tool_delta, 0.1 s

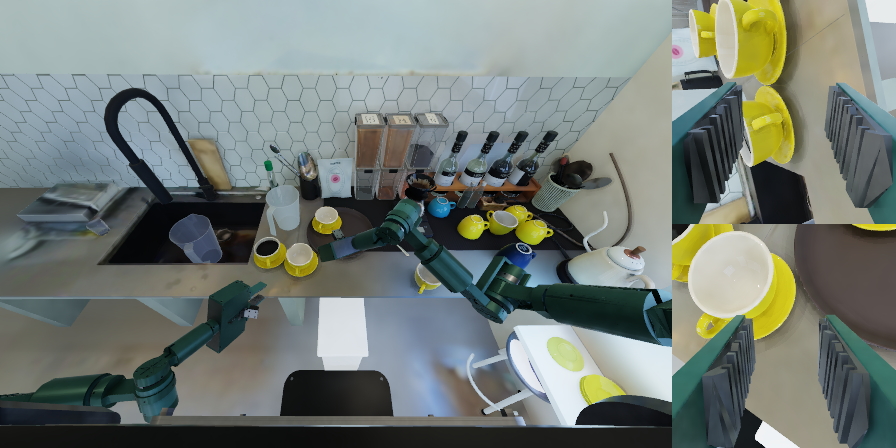R -19 600 412, -44 80 40, 84 22 49, 29. L -232 649 295, 36 54 76, -23 84 -49, 39. Base. Camera 747, 0 75 66, 100 0 0

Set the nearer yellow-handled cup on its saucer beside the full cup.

R497503489500500500501 L500500500500500500501 B500500500
